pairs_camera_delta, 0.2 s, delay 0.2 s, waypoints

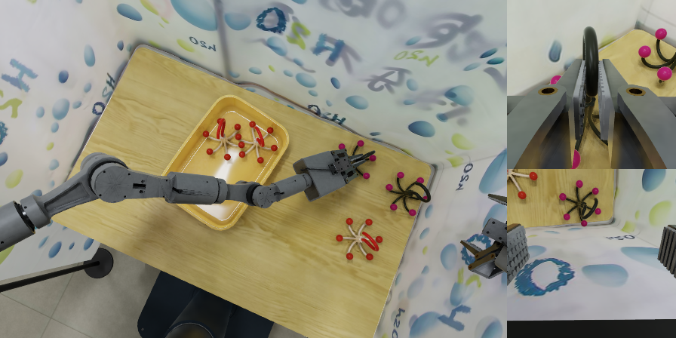R 395 91 568, 10 -13 99, 41 -90 -16, 81. L 274 -23 856, 78 -25 57, 40 91 -15, 8. Camera 969, 0 -16 -99

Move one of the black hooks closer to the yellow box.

R: position x=+0 y=+0 z=+0 rotation rx=-0.1 ry=+0.0 rz=+0.0 | L: position x=+0 y=+1 z=-11 rotation rx=-0.3 ry=-0.4 rz=-0.6 grip=-8
